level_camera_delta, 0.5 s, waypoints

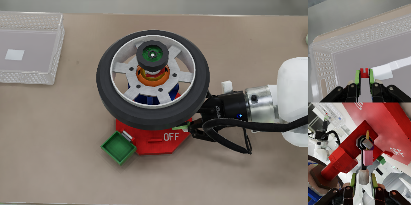R 43 760 362, -97 24 -5, 20 71 -68, 28. L -462 789 633, 11 86 51, 96 4 -27, 15. Camera 861, -1 88 47, 100 1 0

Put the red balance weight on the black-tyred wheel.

R500500500500500500501 L537389416508543542485
